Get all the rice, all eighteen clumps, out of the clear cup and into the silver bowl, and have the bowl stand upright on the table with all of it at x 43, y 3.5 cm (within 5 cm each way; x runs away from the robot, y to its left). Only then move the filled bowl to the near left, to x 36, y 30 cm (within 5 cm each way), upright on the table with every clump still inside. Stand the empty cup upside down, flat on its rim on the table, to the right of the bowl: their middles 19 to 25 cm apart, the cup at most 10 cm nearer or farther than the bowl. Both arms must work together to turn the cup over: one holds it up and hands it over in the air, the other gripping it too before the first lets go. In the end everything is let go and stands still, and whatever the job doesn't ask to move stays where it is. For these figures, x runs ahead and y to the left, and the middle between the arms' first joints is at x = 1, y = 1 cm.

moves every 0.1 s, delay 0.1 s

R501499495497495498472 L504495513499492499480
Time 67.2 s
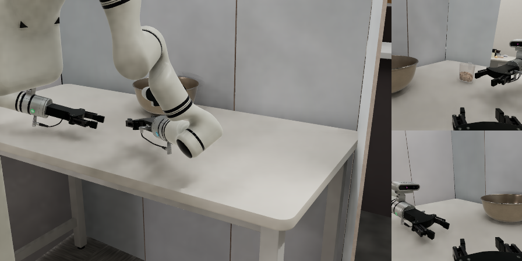C519 R464598545454518587589503546056e475539468 L434603560597523491492494401057e353540536

R502498491493490496472 L508491526498485498480
R504495490492489493482 L510490528497482497487
R505495489492489493500 L510490528496483497500
R513495490493498494500 L509489529495483496500
R522494491494506494500 L507489531495483497500
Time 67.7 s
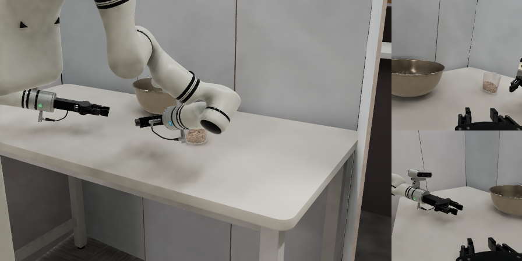C519 R470597540448535578584502555033e469540468 L439598574597519518520488403041e352543525

R518495493497511497500 L505489534495483497500
R516496496499514499500 L503489534495484497500
R516498496500518500500e473511433 L504489533494484498500
R516494498503521502500e472505440 L504489533494484498500
R518496495504521502500 L503490533493484499500
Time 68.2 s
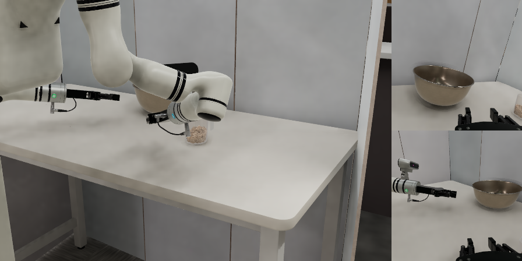C519 R476595540465536587593501537033e460543455 L442592589590518540543479412041e350543520

R519499494503519501500 L503490533492484500500
R514499496503517501500 L503489532492483501500
R513498497503516500500 L502491531490483501500
R512498496503516500500 L501492528489484502500
R512499496503517501500 L502492525489485504500
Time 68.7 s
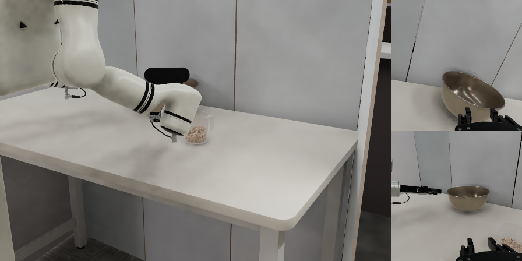C519 R482593539491530595600500509033e449541440 L444587605574528561567466434041e349543520

R512499495503517501500 L503492521490486505500
R511498495503517500500 L502493519490487505500
R509498495501517500500 L502494515489489505500
R509498494500517501500 L503494513489490505500
R509496493496516501500 L503495510490491504500
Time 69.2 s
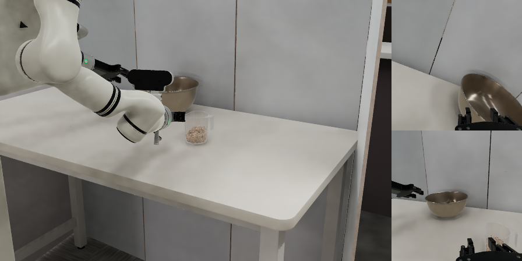C519 R485592538518526595598499482033e441537431 L444585614556547569583462459041e353542530

R508496492493515503500 L504495507491492504500e513490533
R507495492489510503500 L504496505491493504500e512488536
R506497492487506503500 L501494509494494505500
R507498492490503499500 L502496505496496502500
R508499493489500500500 L504498502494496503500e511488523
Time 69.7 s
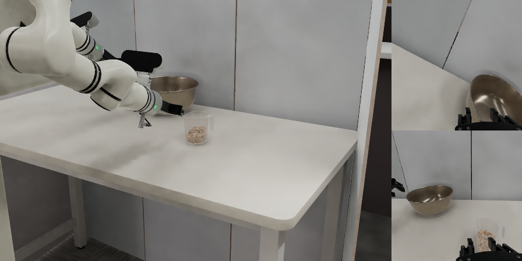C519 R486590536530543585594502466033e451531423 L445584617543561567590463476041e362536545

R505497496487500504500 L501499503491493504500e517482530
R512496493484498501500e590487506 L502494507489492506500
R509498495484498503500e567489519 L503495505487491506500
R503497499492499503500 L505494501493496503500
R501498501 L505496499e505492509
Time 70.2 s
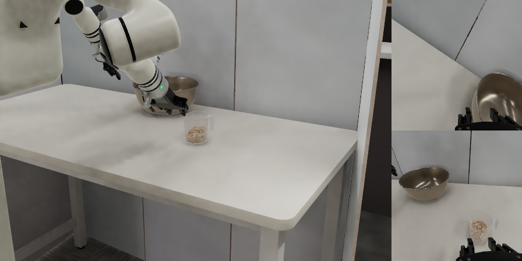C519 R488588535526561575594500467033e478528422 L446582619531574560594467493041e370530553

Le499496506
L499499502
hold
hold
hold
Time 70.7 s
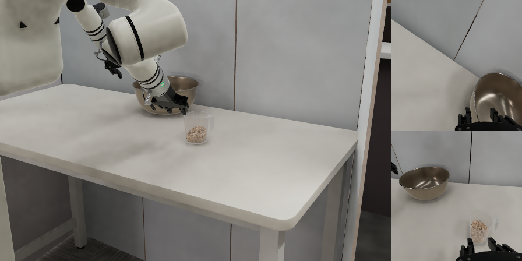C519 R488588535526561575594500467033e480529426 L445582619531574560594467492041e371528555

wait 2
R503500513498502499500 L504508504
R506500526497504499500 L508516508
R506500535498506500500 L509517508
R506505533497507500500 L509513507e507491507
R504508529497506500500 L507511507e506490509
R504510525497506500500 L505508509
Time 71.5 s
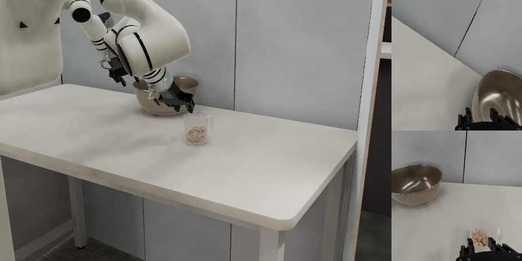C519 R494592549536566566590495456033e480536442 L448591623530574560594468493041e374526556

R504511519498505500500 L504507507
R502510516499503501500 L505506504
R503509512499502500500 L505505503
R503507510499502500500 L505505503e505493505
R502506508 L504505502e504492506
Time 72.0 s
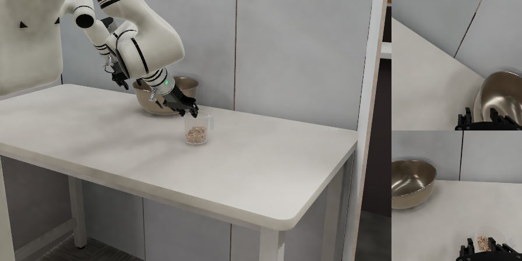C519 R496597554540568562587493451033e479538452 L450595625530574560594468493041e376524557

R502505506e509497509 L503502504
R502505505e511496508 L502502504
R505503504 L502503502
R503503504 L503503501
R502503504500501500500 L503503501
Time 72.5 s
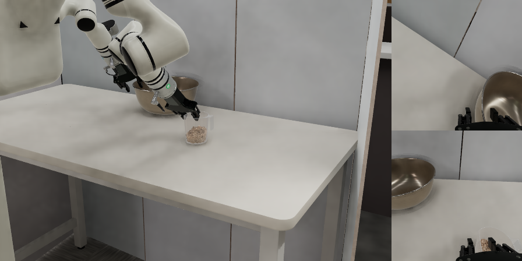C519 R497599557540568562587493451033e481538456 L450596627530574560594468493041e378522559

R502503504 L503503501
R501503504e508496507 L503504501e505493504
R501502503e508496505 L503502500e504494504
R503499501 L502498502
R502499500 L501499501
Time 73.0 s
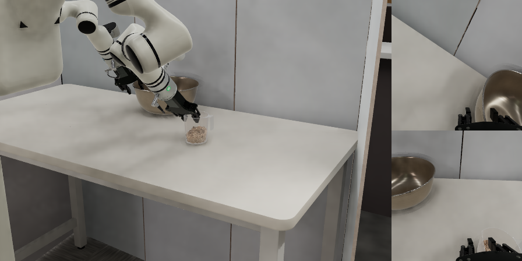C519 R497601558540568561587494450033e482537458 L451597627530574560594467493041e379520559

hold
hold
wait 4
R500500500500500500467 L500500500500500500460
R500500500500500500467 L500500500500500500460
R500500500500500500480 L500500500500500500473
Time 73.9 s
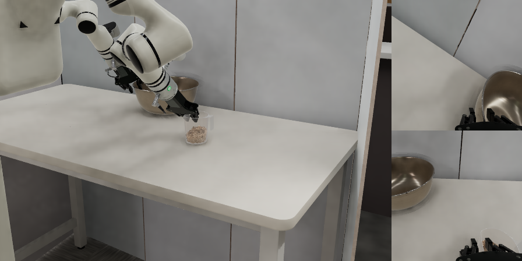C519 R497601558540568561586493450002e482537458 L451597627530574560594467493008e379520559

L500500500500500500492
L500500500500500500494
L500500500500500500494
L500500500500500500494
R496486503503500501499 L498496496
R492471506505500502499 L495492492
R492468505505500502499 L494490492
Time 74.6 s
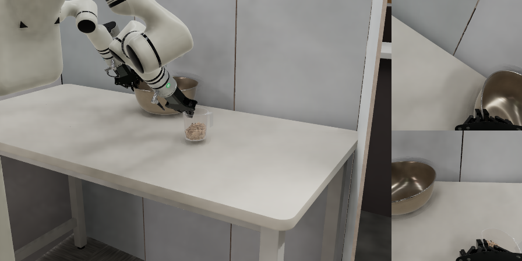C519 R495594560539566564587497450002e482537458 L451596625531574559594467492007e377521559

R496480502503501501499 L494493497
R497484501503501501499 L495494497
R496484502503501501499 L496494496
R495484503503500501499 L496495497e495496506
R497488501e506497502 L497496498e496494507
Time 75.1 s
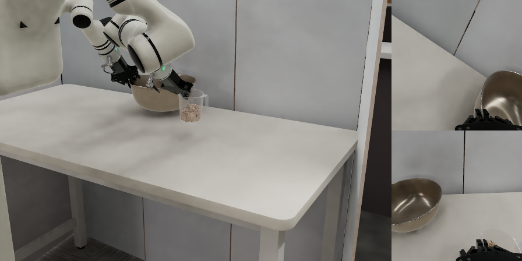C519 R493585561539563568586501450002e483536457 L449593622530574559594467492007e373522560

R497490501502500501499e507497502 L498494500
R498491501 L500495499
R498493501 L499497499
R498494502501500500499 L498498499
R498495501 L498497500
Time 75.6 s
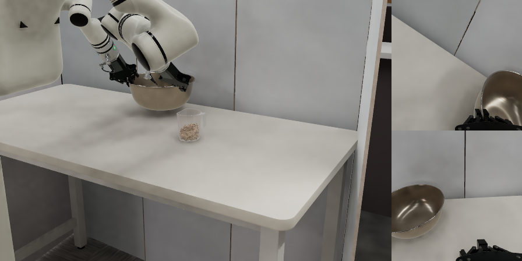C519 R492580562538561569586503450000e485536458 L448592621530574560594468492007e372521562

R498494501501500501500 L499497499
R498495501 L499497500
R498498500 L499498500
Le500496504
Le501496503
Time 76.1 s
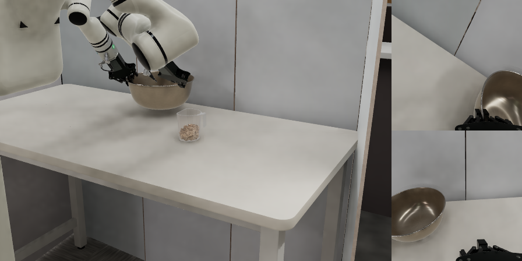C519 R492578562538561570586504450000e485536458 L447591620530574560594468493007e371521562

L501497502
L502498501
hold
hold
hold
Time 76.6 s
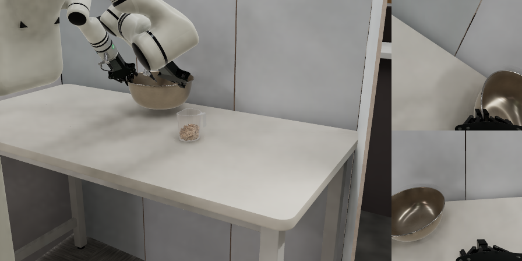C519 R492578562538561570586504450000e485536457 L447591621530574560594467493007e371520563

hold
R495506489498499500532
R490512478496498501532
R492515474495499501525
R495514476496499500507
R495511481497499500500
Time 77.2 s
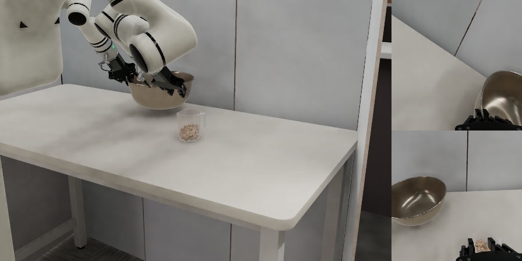C519 R487583553535565567588502452032e484536453 L448591621530574560594467493007e371520563

R497509483497499501500
R497506487
R498506488498498500500
R498505491
R499505492499499500500
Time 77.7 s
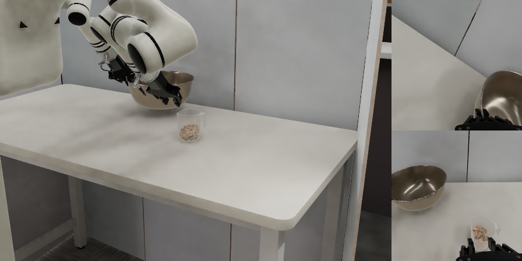C519 R484587547532568566589501455032e484535448 L448591621530574560594467493007e371520563

R499504493499499500500
R500502494499499500500
R500502495499499500500
R499503495498498500500
R498504495498497500500
